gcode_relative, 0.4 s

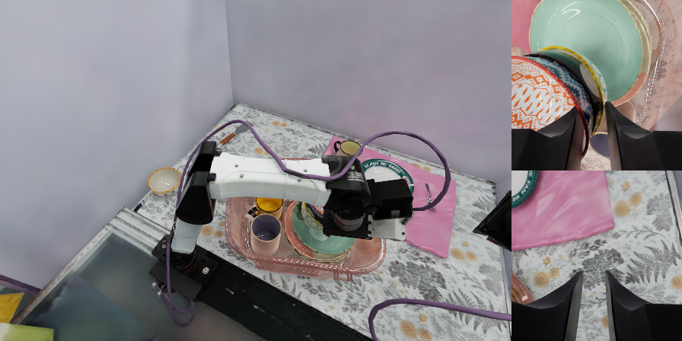R 326 -350 234, 64 -16 -75, -30 -95 -5, 21. L 210 -40 187, 37 -17 -91, -90 -30 -31, 20. Camera -123 4 726, 57 29 -77, 46 -89 1

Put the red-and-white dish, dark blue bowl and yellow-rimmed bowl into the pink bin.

T1 G91 G1 X0.0 Y0.0 Z0.0 A0.0 B0.0 C0.0 S22.2
T2 G91 G1 X-0.9 Y-0.8 Z-47.3 A-1.0 B-1.7 C-1.0 S0.0
